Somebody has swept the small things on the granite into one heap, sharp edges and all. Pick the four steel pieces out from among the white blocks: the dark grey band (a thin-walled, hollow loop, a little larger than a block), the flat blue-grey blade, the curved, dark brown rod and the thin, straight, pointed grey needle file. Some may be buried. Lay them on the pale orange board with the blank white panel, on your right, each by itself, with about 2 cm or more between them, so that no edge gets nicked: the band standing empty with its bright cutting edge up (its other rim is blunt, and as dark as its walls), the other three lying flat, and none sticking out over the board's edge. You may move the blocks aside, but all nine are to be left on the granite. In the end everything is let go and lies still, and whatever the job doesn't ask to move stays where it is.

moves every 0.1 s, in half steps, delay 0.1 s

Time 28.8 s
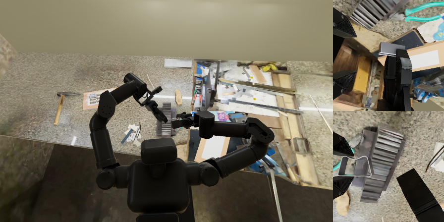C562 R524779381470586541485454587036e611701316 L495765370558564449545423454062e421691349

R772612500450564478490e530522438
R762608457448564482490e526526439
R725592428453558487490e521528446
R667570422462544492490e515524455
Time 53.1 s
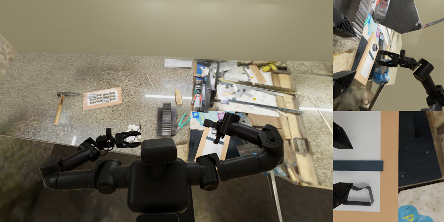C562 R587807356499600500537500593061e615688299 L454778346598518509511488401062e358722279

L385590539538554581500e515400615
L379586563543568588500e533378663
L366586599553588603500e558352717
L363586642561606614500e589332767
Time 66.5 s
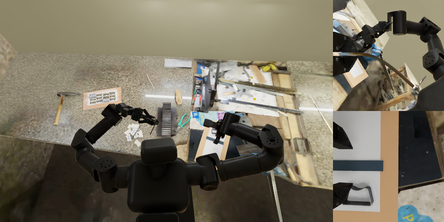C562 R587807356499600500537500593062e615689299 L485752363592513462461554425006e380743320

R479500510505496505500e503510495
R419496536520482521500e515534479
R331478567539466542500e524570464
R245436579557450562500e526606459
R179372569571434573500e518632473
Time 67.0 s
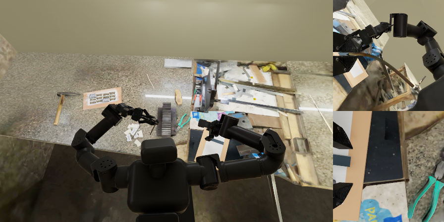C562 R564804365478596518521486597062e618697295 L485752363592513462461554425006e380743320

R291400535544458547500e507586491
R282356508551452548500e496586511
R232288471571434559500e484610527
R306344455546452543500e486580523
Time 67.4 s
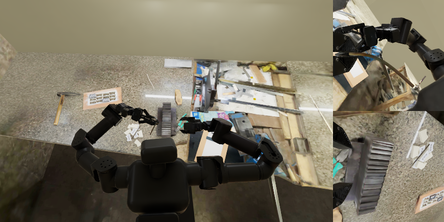C562 R513777372434566535496450587062e619717293 L485752363592513462461554425006e380743320

R351350433543458538500e479562530
R355334410553454538500e474564539
R383362406540460532500e475550534
R457442459516484514500e489520518
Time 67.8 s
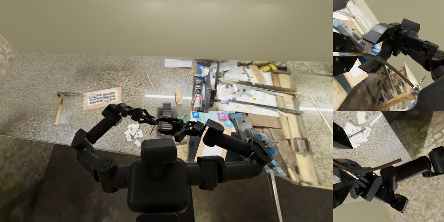C562 R481745357409534526489422562062e615731299 L485752363592513462461554425006e380743320

R490486491505496503500
hold
hold
hold
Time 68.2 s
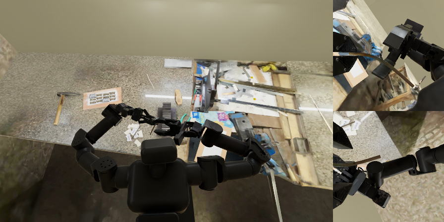C562 R477740354407529523489419558062e614733301 L485752363592513462461554425006e380743320

hold
R500500498500500500460
R500502498500500500460
R500504498500500500460
R500504498500500500466
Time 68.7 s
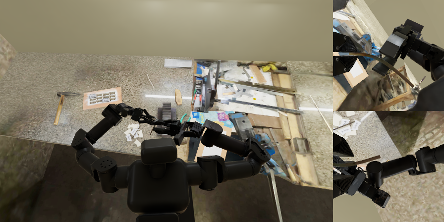C562 R477740353407529523489419558029e614734301 L485752363592513462461554425006e380743320

R500502498500500500477
R500502498500500500489
R500502498498500500493
R500502498498500500493
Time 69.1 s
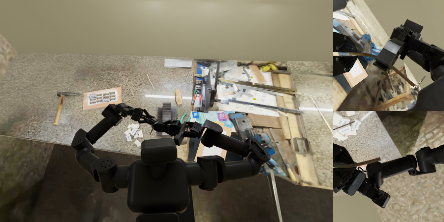C562 R477741353407529523489419557007e614734301 L485752363592513462461554425005e380743320

R500502498498500500493
hold
L500498500500500500540
L500498500500500500540
L500498500500500500540
L500498500500500500533
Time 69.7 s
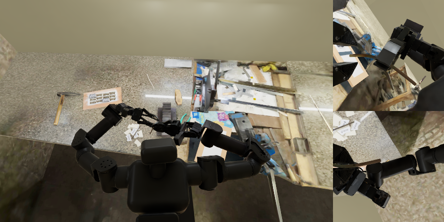C562 R477741353407529523489419558007e614734300 L485752363592514462461554425036e380743320

L500498500500500500521
L500498500500500500512
hold
hold
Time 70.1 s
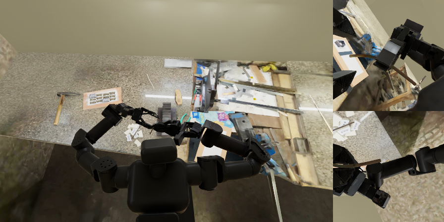C562 R477741353407529523489419558007e614733300 L485752363591514462461554425061e380743320

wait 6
R512514510495504497494e503494495
R542558536482516487494e512476486
R590618566461534474494e522452472
R642672574447550460494e527428465
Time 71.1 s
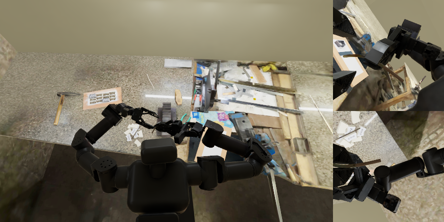C562 R483749357411537527489426567007e616730298 L485752363591514462461554425062e380743320

R694704555439558449494e524408464
R738714517434562442494e517392471
R770698478433562436494e507386483
R780656442438558433494e495386497
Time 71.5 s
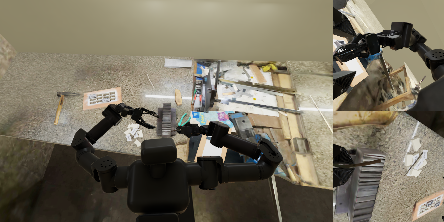C562 R523789365445578530503465594007e620712292 L485752363591514462461554425062e380743320

R678590450460534456494e493426507
R660560437465528459494e488436514
R675546418462532456494e483430517
R676530422466530453494e481432519
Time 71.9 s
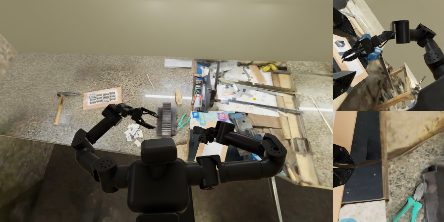C562 R563808352482598512523492597007e618696293 L485752363591514462461554425062e380743320

R603508450479518471494e486460514
R540500483492506489494e493484507
R510500498
hold
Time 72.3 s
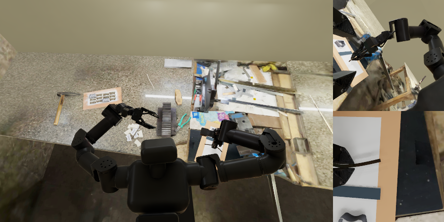C562 R582811343500600500533500594007e616688295 L485752363591514462461554425062e380743320

hold
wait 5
R500506500
R500512498
R497518496
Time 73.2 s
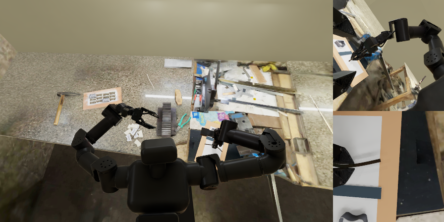C562 R582811343500600500533500594007e616688295 L485752363591514462461554425062e380743320

R497520496
R498514498
R498510498
R498504500500500500514
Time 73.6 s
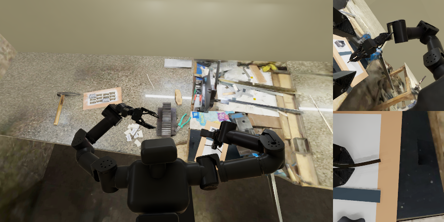C562 R582814343500600500533500594007e617691296 L485752363591514462461554425062e380743320

R498502498500500500514
R498500500500500500512
R498500498500500500505
hold
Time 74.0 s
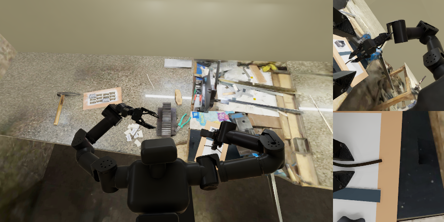C562 R582815343500600500533500594019e617691296 L485752363591514462461554425062e380743320

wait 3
R500490500
R500478500
R500482502
R500480502500500500540
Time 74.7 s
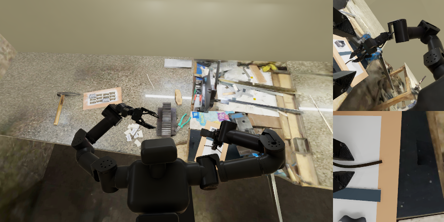C562 R582812343500600500533500594019e616689295 L485752363591514462461554425062e380743320

R500474498500500500540
R503468504502498500533
R500476502502500500515
R502490502500500500505
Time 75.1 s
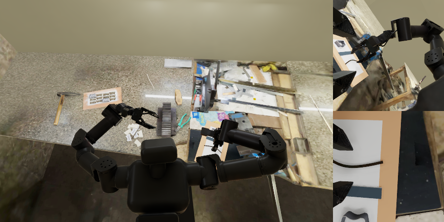C562 R582808343500600501533500594059e615685294 L485752363591514462461554425062e380743320

hold
hold
hold
hold
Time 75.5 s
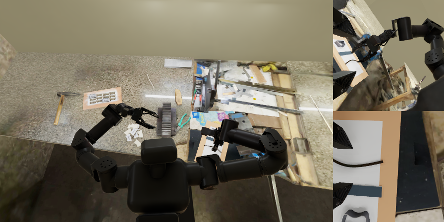C562 R582807343499600501533500594062e615684294 L485752363591514462461554425062e380743320

L499504496502500502500e498498498
L498514488509504505500e498496500
L496528476520510511500e498494502
L492544467529516517500e499492504
L486554462538520520500e497490505
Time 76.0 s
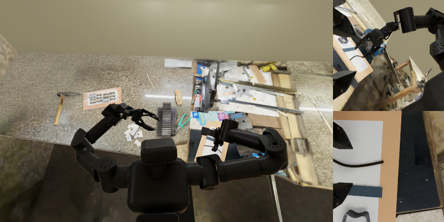C562 R582807343500600500533500595062e615684294 L484756360589523460454558433062e380742321

L475568461544524523500e497486505
L466580463547528529500e495484505
L452588467550532532500e495484505
L440590478552534534500e495482505
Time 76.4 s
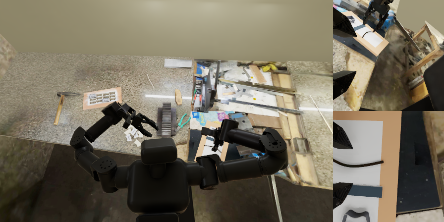C562 R582807343500600500533500595062e615684294 L478772352573553457433565464062e379740322

L427594490553536538500e495482505
L415590502553536540500e495482505
L407582515549536541500e494482503
L401570527545536539500e497482505
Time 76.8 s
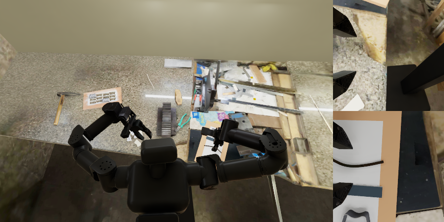C562 R582807343500600500533500595062e615684294 L462792351544584469412548507062e378736323

L402558534541534538500e497482505
L407544540536530537500e496484503
L417530540532526533500e496486503
L431520536525522526500e496490501
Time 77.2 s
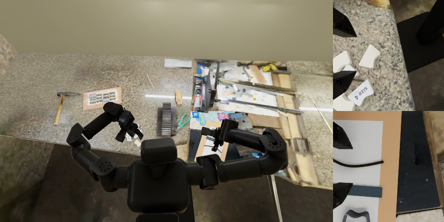C562 R582807343500600500533500595062e615684294 L442803358513599489409516538062e378733323

L448512527517516519500e498492500
L468506515510508513500e498496500
L487502504505504505500e498498500
hold
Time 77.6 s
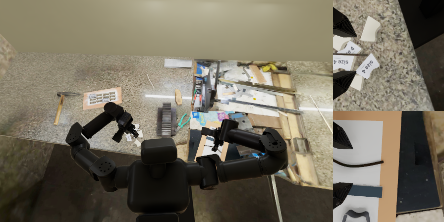C562 R582807343500600500533500595062e615684294 L433805363500600500412500547062e377732324

hold
hold
hold
L497504496498500500460
L495508493498500500460
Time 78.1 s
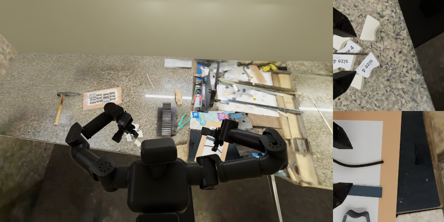C562 R582807343500600500533500595062e615684294 L433805363500600500412500548058e377732323

L494508489500500500463
L494510487500500500481
L497512492500500500492
L499514496
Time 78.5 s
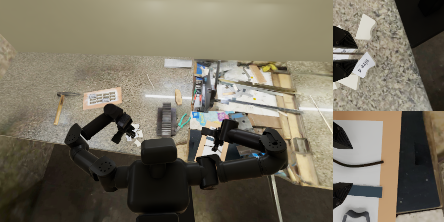C562 R582807343500600500533500595062e615684294 L432807362500600500412500548019e376732322

L502514498
L502514498
L502512500e501494504
L502512500e501492504
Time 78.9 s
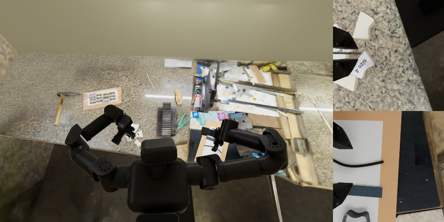C562 R582807343500600500533500595062e615684294 L432810361500600500412500548018e376733322

L498508502
L498506502
L500508500
L500508500
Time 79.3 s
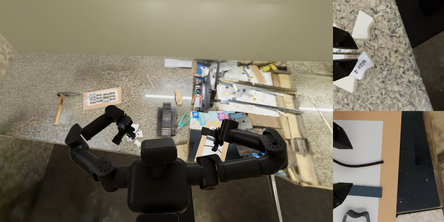C562 R582807343500600500533500595062e615684294 L432811361500600500412500548018e376732322

L502506500
L502506500
L502506500
L502508500
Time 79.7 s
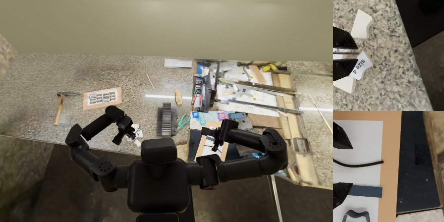C562 R582807343500600500533500595062e615684294 L432812361500600500412500548018e376733322

L502508500e499492504
L502506500e499490504
L498502502
L498504502
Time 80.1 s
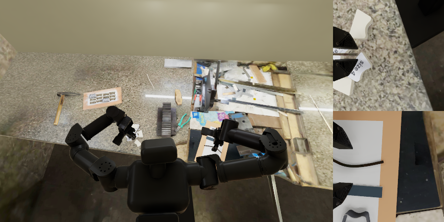C562 R582807343500600500533500595062e615684294 L432813361500600500412500548018e376732322

L500506500
L500506500
L500506500
L500506500
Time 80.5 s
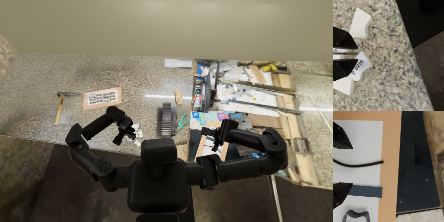C562 R582807343500600500533500595062e615684294 L432814361500600500412500548018e376732322

L502504500
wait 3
L502504500
L500506500
L500504500
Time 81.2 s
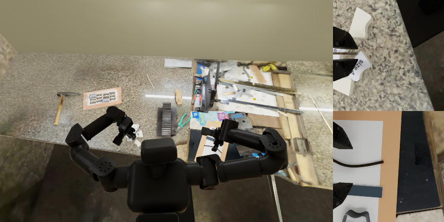C562 R582807343500600500533500595062e615684294 L432814361500600500412500548018e376732322

L500504498
L500504498
L500504498
L500504498
L500504498
L498504498
L498504498
L498504498
L498504498
L500504498
L498504498
L498504498
L498502498
L498500498
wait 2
L498500498500500500483
L498500498500500500483
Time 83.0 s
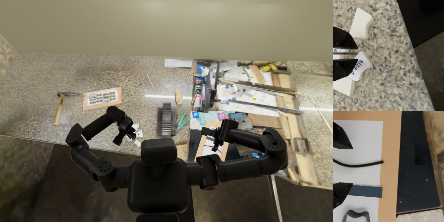C562 R582807343500600500533500595062e615684294 L432814362500600500412500548015e376733322

L500500498498500500489
hold
hold
hold
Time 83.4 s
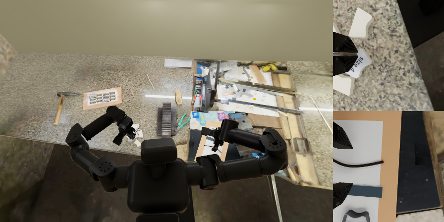C562 R582807343500600500533500595062e615684294 L432814361500600500412500547005e376732322

L502498498
L502496498
L504492497
L508486497
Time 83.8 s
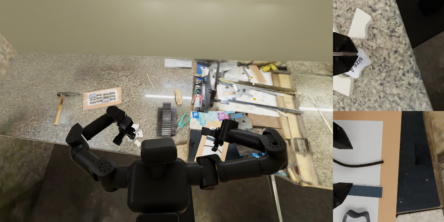C562 R582807343500600500533500595062e615684294 L432814361500600499412500548005e376732323

L506476501
L502470502
L501474504
L501474504
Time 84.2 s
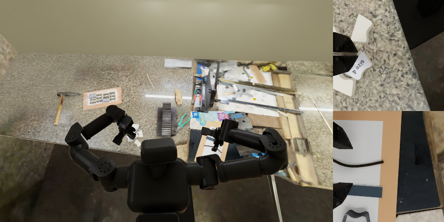C562 R582807343500600500533500595062e615684294 L433810360500600499412501548005e376730323

L501470504
L499466504e492472501
L499468504e492472501
L499478506
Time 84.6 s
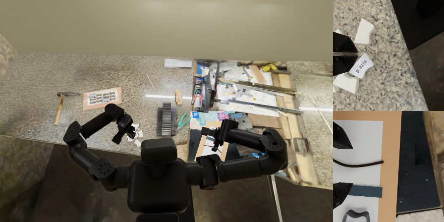C562 R582807343500600500533500595062e615684294 L433805360500600498412501548005e375727323

L499490506
L500496502
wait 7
L533490489496498488496e499504496
L614462455485494458496e499514494
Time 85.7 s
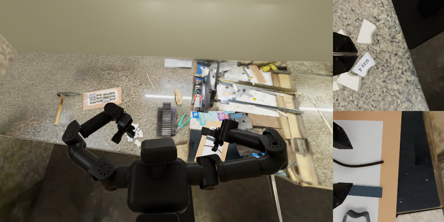C562 R582807343500600500533500595062e615684294 L434803360501600499412502547005e375726323

L693420417470490428496e501526492
L717374401462488417496e503532491
L684358411463490425496e503530491
L614394441475496449496e503522493
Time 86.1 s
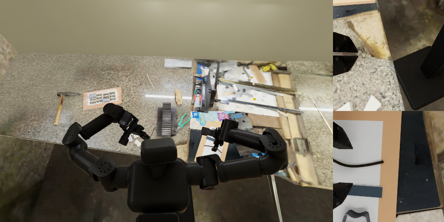C562 R582807343500600500533500595062e615684294 L471782345549585481422553534005e375729322

L542456475490500479496e502512498
L509492492
L502502498
hold
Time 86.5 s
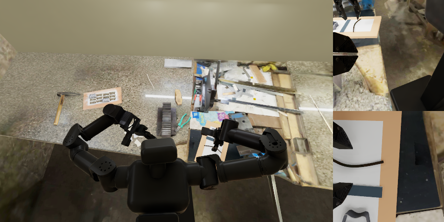C562 R582807343500600500533500595062e614683294 L481773340562575476431566529005e375732321

hold
R501494516506496497500e496494503
R501476565523482492500e488476512
R484448624542460487500e474452525
R446420661556440485500e456434542
R377404666563422488500e439426559
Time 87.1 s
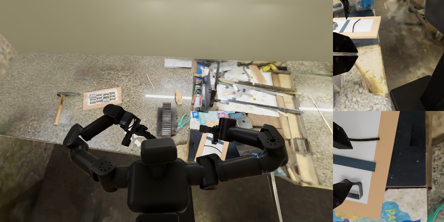C562 R580799361504597523513476596062e610677298 L481773339562575475431566529005e375732321

R300402637560404496500e425428573
R232416571550392506500e412436581
R197438491537388516500e405450585
R200462412522394523500e406468582
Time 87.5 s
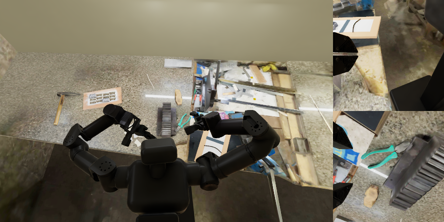C562 R536779385473578556455438565062e596664311 L481773339562575475431567529005e375732321

R244480362508406525500e415484573
R310490355499426520500e430494556
R392496398496456513500e455498536
R456498455497482505500e482500515
